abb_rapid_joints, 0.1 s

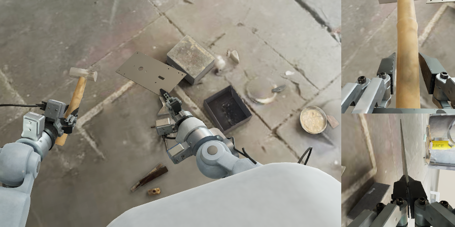R joints -73 69 -6 90 -73 -22 -1, 466 -72 163, 90 20 -40, 38 10 92, 2. L joints 65 -48 -8 -96 -27 33 14, 489 197 184, 58 -38 -72, -56 -83 -1, 29. Camera 94 21 1195, 28 -9 -96, -31 -95 0
T_ROB_R: MoveAbsJ [-72.7,69.5,-6.3,90.2,-72.6,-21.7,-1.5], vmax, fine, tool0;
T_ROB_R: g_MoveTo 2.4;
T_ROB_L: MoveAbsJ [64.8,-48.4,-8.2,-96.2,-26.6,32.8,14.3], vmax, fine, tool0;
T_ROB_L: g_MoveTo 29.2;

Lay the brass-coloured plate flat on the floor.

T_ROB_R: MoveAbsJ [-72.0,69.0,-9.0,91.7,-73.9,-19.8,-4.0], vmax, fine, tool0;
T_ROB_R: g_MoveTo 0.0;
T_ROB_L: g_MoveTo 0.0;
